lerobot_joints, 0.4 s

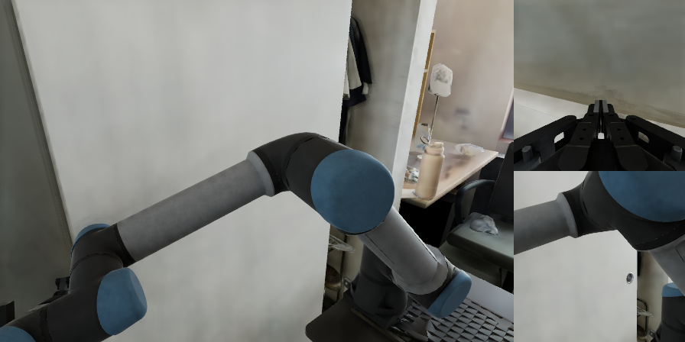R joints -106 -46 64 -92 -149 18, 272 680 214, 79 -37 -49, 45 -20 87, 1. Camera -342 732 702, 71 -59 -38, -64 -77 0
{"j1.pos": -105.7, "j2.pos": -45.8, "j3.pos": 64.0, "j4.pos": -92.3, "j5.pos": -149.1, "j6.pos": 18.2, "grip.pos": 2}

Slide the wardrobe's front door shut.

{"j1.pos": -106.4, "j2.pos": -49.8, "j3.pos": 70.8, "j4.pos": -96.3, "j5.pos": -149.2, "j6.pos": 17.1, "grip.pos": 1}
